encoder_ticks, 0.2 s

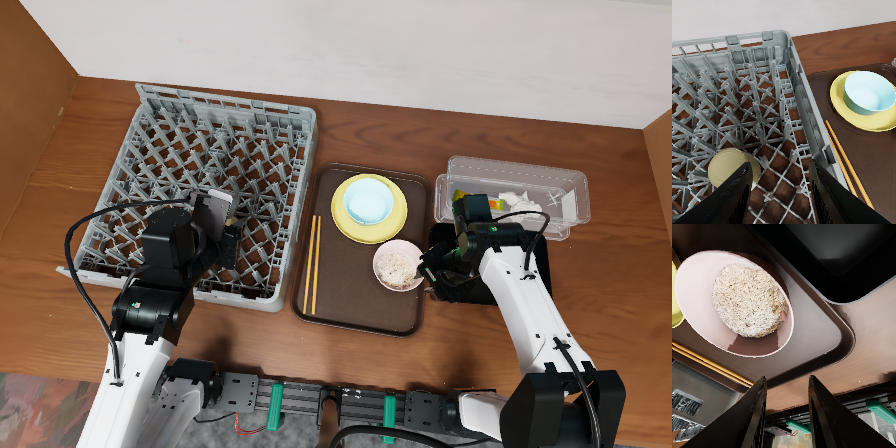R joints 9 87 62 -66 -19 56, 242 -163 123, -6 32 -94, -75 -64 -17, 28. L joints -2 51 43 -30 11 7, 293 210 231, 78 -19 -59, -24 -97 -1, 38. Camera 41 7 899, 37 2 -93, 10 -100 2
2154,3040,2753,1300,1833,2689,28,2026,2623,2535,1711,2169,2125,38

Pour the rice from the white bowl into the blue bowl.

2150,3029,2719,1331,1803,2717,28,2026,2623,2535,1711,2169,2125,36
